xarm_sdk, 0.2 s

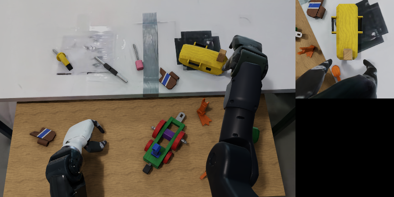R 646 -234 81, 7 21 -98, 95 -32 0, 69, tips 0 89 173, 2 175 185, -13 98 116, -31 103 119, -51 105 116. L 425 130 -38, 21 -67 -71, 95 31 -1, 26, tips 36 92 174, 37 137 184, 37 94 119, 53 96 115, 70 102 112. Camera 126 -17 905, 42 2 -91, 4 -100 0
right.set_servo_cartesian([646.3, -234.4, 81.4, -179.8, -12.5, 71.5])
right.set_gripper_position(670)
right.move_thumb(0.1, 89.4, 173.3)
right.move_index(1.5, 175.0, 185.4)
right.move_middle(-13.1, 97.9, 116.4)
right.move_ring(-30.8, 102.8, 119.0)
right.move_little(-51.4, 104.5, 115.5)
left.set_servo_cartesian([424.8, 129.7, -38.1, -179.4, 44.4, 108.6])
left.set_gripper_position(258)
left.move_thumb(36.5, 92.0, 173.7)
left.move_index(37.4, 136.6, 183.8)
left.move_middle(37.2, 94.0, 118.8)
left.move_ring(53.3, 96.2, 114.9)
left.move_little(70.4, 102.2, 111.5)

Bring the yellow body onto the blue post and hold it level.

right.set_servo_cartesian([650.7, -225.3, 81.5, -179.8, -14.1, 71.6])
right.set_gripper_position(726)
right.move_thumb(0.1, 89.9, 173.2)
right.move_index(1.5, 174.7, 185.5)
left.set_servo_cartesian([424.7, 129.8, -38.2, -179.4, 44.4, 108.7])
left.set_gripper_position(298)
left.move_thumb(36.5, 92.3, 173.6)
left.move_index(37.4, 136.0, 183.7)
left.move_little(70.4, 102.2, 111.4)
